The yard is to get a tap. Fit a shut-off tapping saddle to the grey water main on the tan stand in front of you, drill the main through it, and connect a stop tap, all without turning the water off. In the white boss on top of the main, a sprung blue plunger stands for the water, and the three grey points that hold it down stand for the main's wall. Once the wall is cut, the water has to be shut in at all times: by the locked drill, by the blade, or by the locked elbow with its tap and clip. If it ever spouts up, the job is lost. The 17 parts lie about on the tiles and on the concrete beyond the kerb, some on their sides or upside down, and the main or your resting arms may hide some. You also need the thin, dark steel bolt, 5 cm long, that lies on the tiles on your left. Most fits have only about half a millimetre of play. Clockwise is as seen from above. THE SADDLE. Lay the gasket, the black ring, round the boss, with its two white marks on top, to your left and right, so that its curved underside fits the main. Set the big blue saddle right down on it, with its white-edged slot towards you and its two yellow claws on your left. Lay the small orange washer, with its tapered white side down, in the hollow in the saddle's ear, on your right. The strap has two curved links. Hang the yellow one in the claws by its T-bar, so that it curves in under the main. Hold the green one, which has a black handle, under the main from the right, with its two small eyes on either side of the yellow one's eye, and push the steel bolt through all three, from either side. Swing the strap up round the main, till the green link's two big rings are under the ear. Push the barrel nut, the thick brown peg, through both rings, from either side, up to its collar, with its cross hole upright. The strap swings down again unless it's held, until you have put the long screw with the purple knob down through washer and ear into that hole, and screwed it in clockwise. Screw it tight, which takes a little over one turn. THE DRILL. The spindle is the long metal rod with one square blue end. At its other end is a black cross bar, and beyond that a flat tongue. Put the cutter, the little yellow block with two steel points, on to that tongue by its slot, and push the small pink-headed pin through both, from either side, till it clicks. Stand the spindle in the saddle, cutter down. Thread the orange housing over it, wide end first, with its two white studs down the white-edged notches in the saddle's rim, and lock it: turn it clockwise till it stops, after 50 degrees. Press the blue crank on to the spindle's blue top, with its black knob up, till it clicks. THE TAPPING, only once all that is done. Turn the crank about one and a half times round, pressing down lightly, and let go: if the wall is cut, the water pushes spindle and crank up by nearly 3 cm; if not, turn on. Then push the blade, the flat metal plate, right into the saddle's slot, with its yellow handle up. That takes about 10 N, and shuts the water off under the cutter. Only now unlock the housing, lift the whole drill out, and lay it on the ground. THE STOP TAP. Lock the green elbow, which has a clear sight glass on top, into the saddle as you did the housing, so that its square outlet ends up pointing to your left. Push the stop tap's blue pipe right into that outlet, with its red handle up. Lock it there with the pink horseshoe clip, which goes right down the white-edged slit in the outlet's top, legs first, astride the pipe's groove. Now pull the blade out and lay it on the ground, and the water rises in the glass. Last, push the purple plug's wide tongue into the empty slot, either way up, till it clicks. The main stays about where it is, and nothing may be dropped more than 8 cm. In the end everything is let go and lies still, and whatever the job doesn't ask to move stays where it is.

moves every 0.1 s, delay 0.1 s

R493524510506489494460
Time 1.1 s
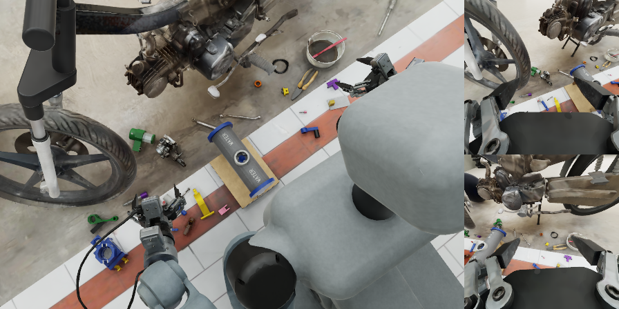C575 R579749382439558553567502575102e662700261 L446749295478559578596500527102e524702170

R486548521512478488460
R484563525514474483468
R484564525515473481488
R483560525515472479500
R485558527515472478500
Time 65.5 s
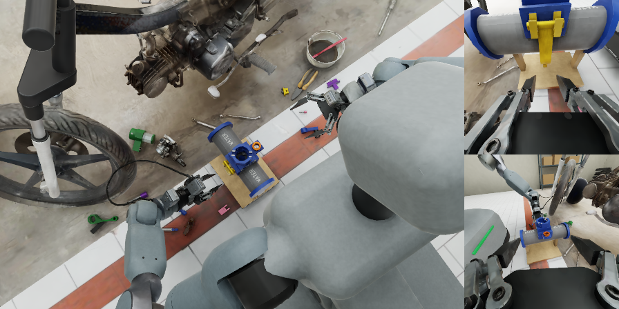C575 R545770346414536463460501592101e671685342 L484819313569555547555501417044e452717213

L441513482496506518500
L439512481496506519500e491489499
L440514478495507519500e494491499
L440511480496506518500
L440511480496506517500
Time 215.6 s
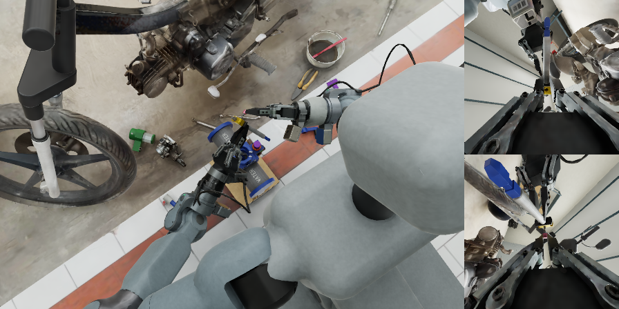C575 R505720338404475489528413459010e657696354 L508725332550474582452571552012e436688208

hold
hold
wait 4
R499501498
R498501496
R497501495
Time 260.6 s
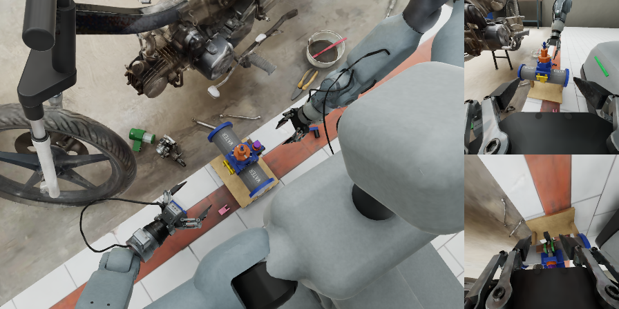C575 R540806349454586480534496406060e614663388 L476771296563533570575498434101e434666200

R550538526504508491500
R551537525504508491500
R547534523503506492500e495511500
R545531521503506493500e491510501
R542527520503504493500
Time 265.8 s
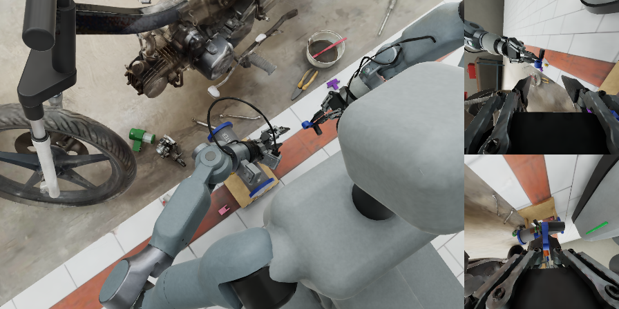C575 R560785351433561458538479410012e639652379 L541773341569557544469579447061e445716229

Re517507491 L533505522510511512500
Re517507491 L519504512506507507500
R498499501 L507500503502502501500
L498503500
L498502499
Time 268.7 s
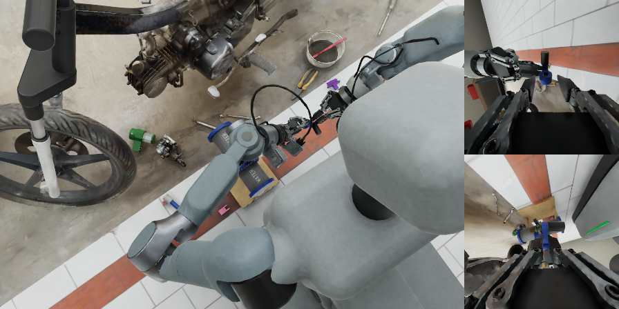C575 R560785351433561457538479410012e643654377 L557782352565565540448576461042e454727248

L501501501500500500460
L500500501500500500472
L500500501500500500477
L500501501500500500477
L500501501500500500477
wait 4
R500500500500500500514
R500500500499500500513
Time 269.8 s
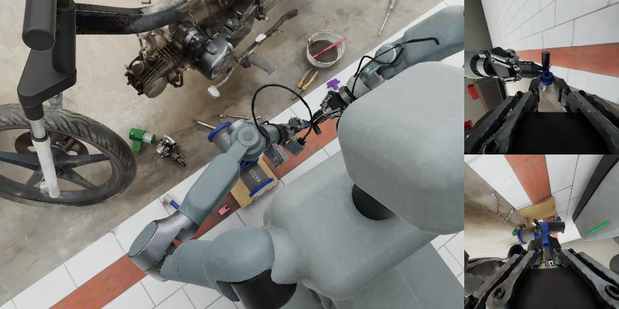C575 R560785351433561458538479410013e643654377 L558782352565564540448576461024e455728249

R500500500499500500510
L501498500
L501498500
L501498500
L501498500
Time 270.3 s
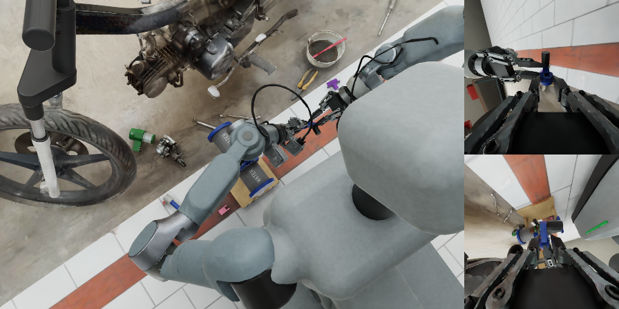C575 R560785351434561457539478410023e643654377 L557782352565565540448576461024e455728249

L501498500
hold
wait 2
R509492505 L487490496496490493490
R517484511 L475480492491479487490
R520480511497503495500e535489473 L467480490489475485490
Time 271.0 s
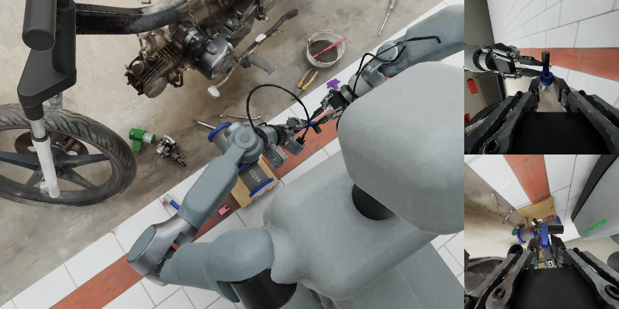C575 R562783352433561456539478410023e645652375 L555779351565562543458577453024e454727244

R519480507493506490500e535488471 L472477491491476483490
R507476497486513483540 L472481489492478483490
R502478489481518477540 L473483488492479483490
R498478484479520477540 L473485488492479482490
R500480485479522478540e498480497 L473486487492478480490e506484454
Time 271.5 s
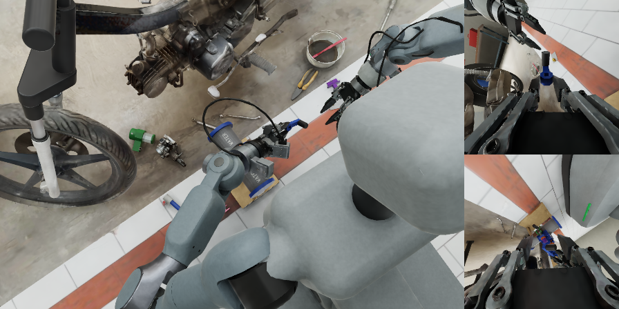C575 R569773352443569455508450414059e656645366 L540769346562550561508573432024e452720221

R500483487479524480536 L470488486492478478490e507481454
R501485488478526481523 L469489485491478477490
R500488491478527484509 L467493484491478476490
R498489493478527486500 L467493484491478475490
R497492494477528488500e489488506 L468497483491480476490
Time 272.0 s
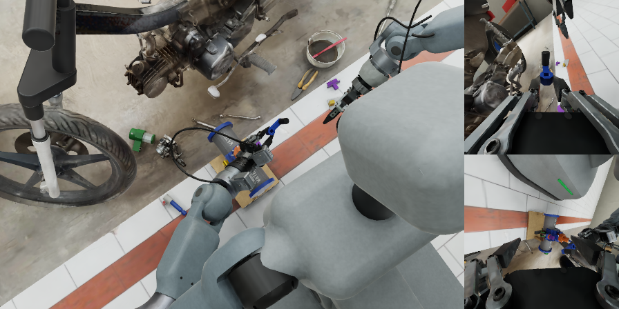C575 R568766348445569453451427451101e656639364 L525762340552535578562547438024e454710201

R496494494476528489500e482486512 L469498485492482477490
R497500494474527489500 L471501486493485479490
R495501494473527491500 L471504487494487482490e503484483
R491503497473526492500e481505517 L473505488494489484490e503486486
R489504497472525493500e475507522 L474506488494490485490
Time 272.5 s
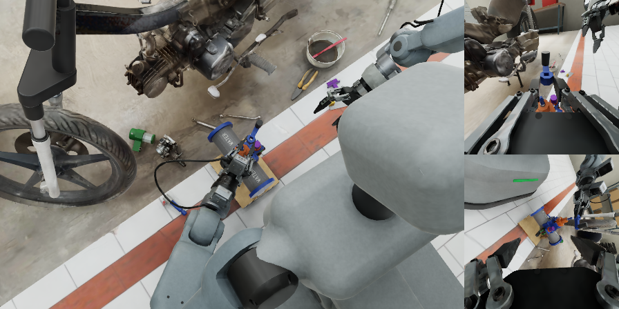C575 R563763347431558456430431519101e651637368 L511760334540526588590508457024e454700190

R488508497472522494500 L484505493496494492490
R487509496472521494500 L494504497
R485510497473518494500
R484510495473516495500
R478506501473517497500e538549477
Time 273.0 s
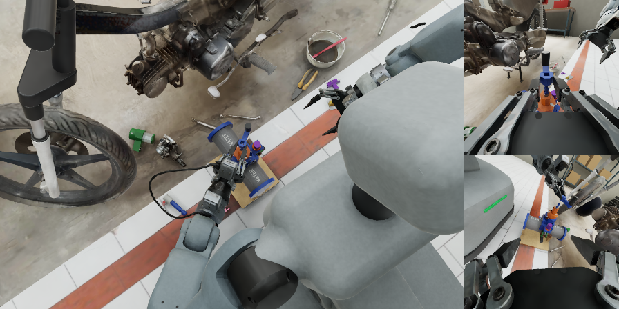C575 R556767346421546459441464573101e645646374 L506761331536526589593497463024e455697188

R478506503476514497500
R480509500478511497500
R483511496479509496500e484520512
R491507497488505498500
R499503497
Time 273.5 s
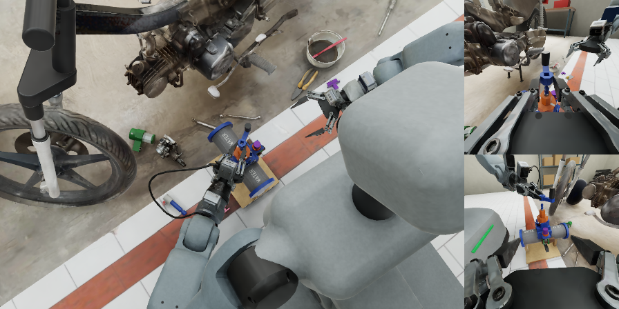C575 R545770346414535462460501592101e649662373 L506761331536526589593497463024e454697188

hold
hold
hold
L501504499
L501507499500499501490
L501509498
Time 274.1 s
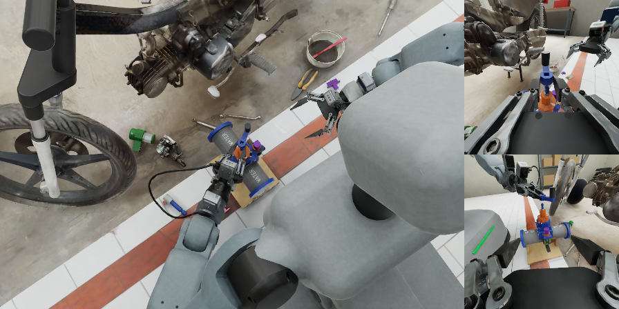C575 R545771346414535462460503592101e648663373 L505762331536526590593498463024e455697188

L502508498
L501508499
L502505500
L502504500
L502505500
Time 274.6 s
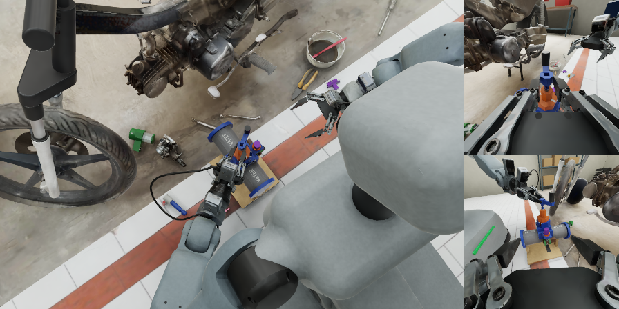C575 R546771346414535462460503592101e649663373 L506765331535527590593498464024e456699188

L501505500
L501503500
hold
hold
hold
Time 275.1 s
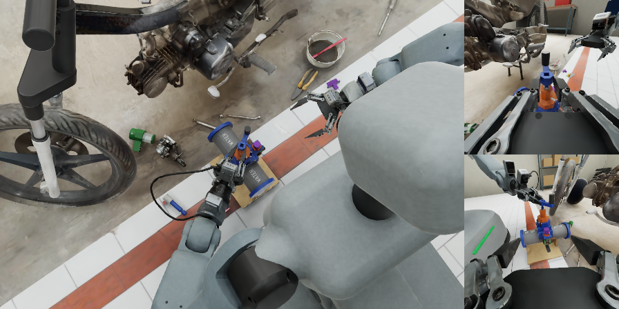C575 R546771346414535462460503592101e649663373 L506766331535527590593498464024e457699188

L501502500
L501505500
L500507500
L500507500
L500507499
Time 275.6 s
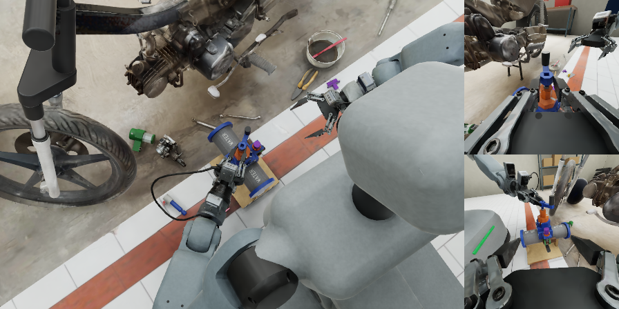C575 R546771346414535462460503592101e649663373 L506768331535526590593498464024e457701188

L501508499
L501506500
L500506499
L500506499
L500505499
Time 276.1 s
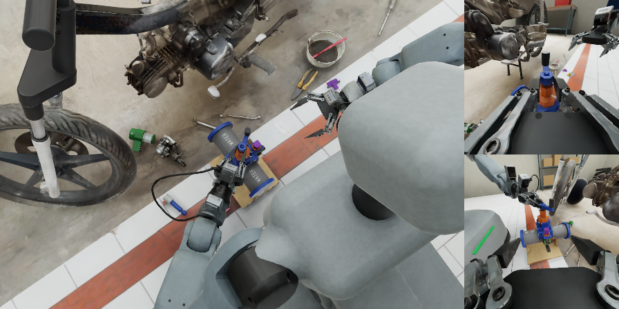C575 R546771346414535462460503592101e649663373 L506770331535526590593498464024e458702188

L500503500
L500503499
L500503499
L500503499
L501503499
L501502499
L500502499
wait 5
L500501500
L500500500
L500500500500500500521
L500500500500500500521
L500500500500500500518
L500498500501500500506
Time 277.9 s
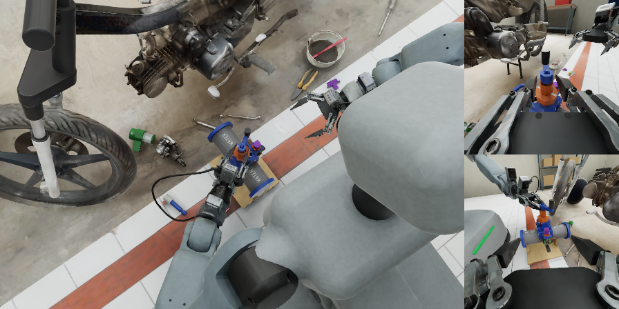C575 R546771346414535462460503592101e649663373 L506771331535527590593498464040e459703188

L500498500
L501498500
L501497501
L501497501
L501497501
L501497501
L501497501
L501497501
L500498501
hold
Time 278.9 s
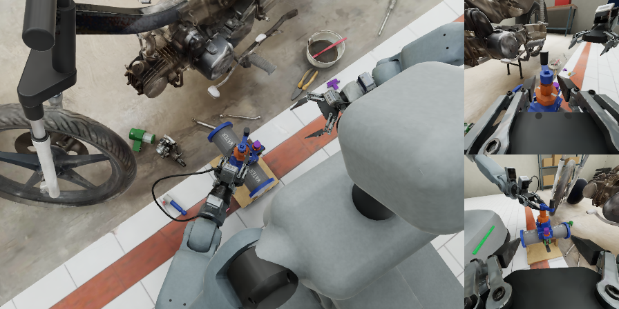C575 R546771346414535462460503592101e649663373 L506771331535526590593498464043e458702188

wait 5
L496497491
L493495482
L493489483500503499500
L495482489501506498500
L497478505502508500500
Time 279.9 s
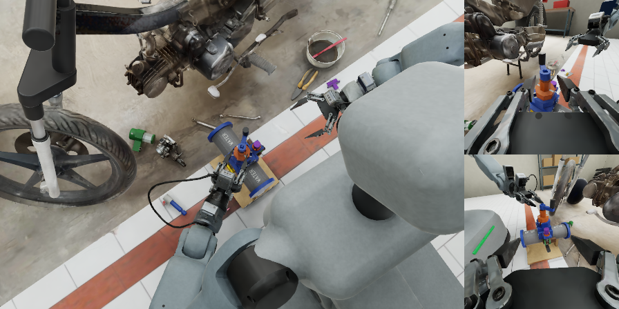C575 R546771346414535462460503592101e649663373 L504767325538525589592497462043e455697187

L501480517501510500500
L501488520501507501500
L499497515500503502500
L502503509
L502503507500501501500
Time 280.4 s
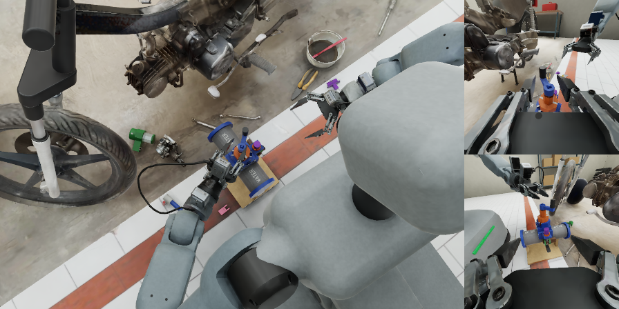C575 R546771346414535462460503592101e649663373 L505761332547524585588497452043e451697191

L502504505
L501504505499501501500
L501504505
L501502506
L501502503
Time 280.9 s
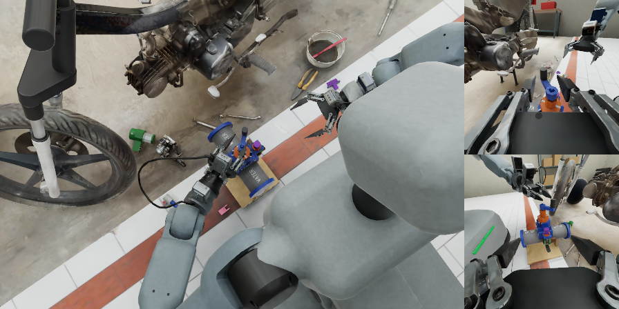C575 R546771346414535462460503592101e649663373 L505762335548525584587498451043e452700193

hold
L500502499
L500502499
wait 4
L502503505499501501500
L503505510
L502502513
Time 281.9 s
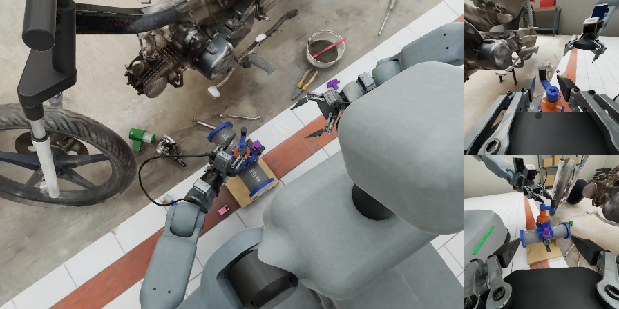C575 R546771346414535462460503592101e649663373 L506764336549526583586498450043e453702194

L502502509
L502502507
L502502506
L502502506
L502502506
